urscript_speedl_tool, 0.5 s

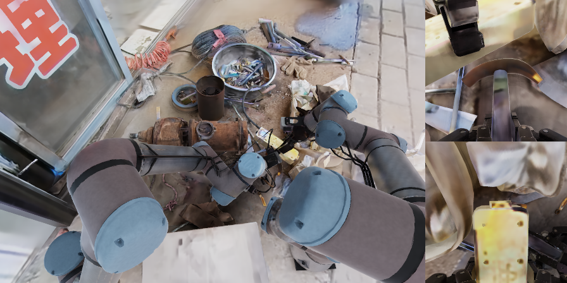R 259 812 465, -44 90 0, -53 -26 -81, 63. L 188 888 404, 27 89 37, 37 25 -89, 26. Camera 924, -1 85 52, 100 2 0

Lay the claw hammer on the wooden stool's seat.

speedl(in_tool([0.000, 0.000, 0.000, 0.00, 0.00, 0.00]), a=5) # right
rq_move(187) # right
speedl(in_tool([-0.083, -0.003, -0.059, -0.01, -0.10, 0.03]), a=5) # left
rq_move(255) # left
